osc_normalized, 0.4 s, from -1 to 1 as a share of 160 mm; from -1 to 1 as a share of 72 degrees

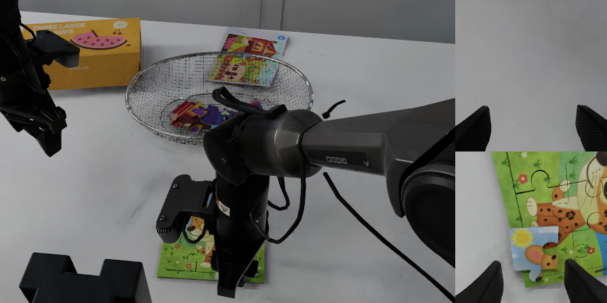R 219 -38 35, 0 0 -100, 100 -8 0, 49. L 344 271 100, -1 0 -100, -53 -84 1, 69. Camera -116 -72 616, 67 10 -74, 14 -99 0

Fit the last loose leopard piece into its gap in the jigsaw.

[0.002, 0.006, -0.037, -0.001, 0.001, 0.001, 0.00, 0.000, 0.000, 0.000, 0.000, 0.000, 0.000, -0.40]
